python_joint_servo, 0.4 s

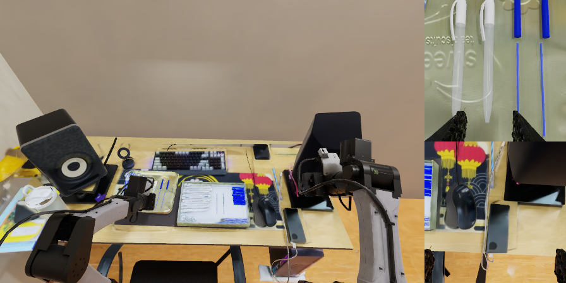R joints -13 78 100 -84 -5 -13, 279 -354 316, 47 0 -88, 2 -100 2, 94. L joints -9 92 44 -9 -3 -5, 369 262 44, 55 -3 -84, -6 -100 0, 37. Camera -92 1 886, 70 -2 -71, 1 -100 3
right.servo_j([-0.220, 1.355, 1.742, -1.474, -0.090, -0.223])
right.gripper.move(0.094)
left.servo_j([-0.155, 1.609, 0.774, -0.152, -0.060, -0.082])
left.gripper.move(0.037)

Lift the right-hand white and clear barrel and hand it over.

left.servo_j([-0.162, 1.617, 0.777, -0.132, -0.076, -0.096])
left.gripper.move(0.036)
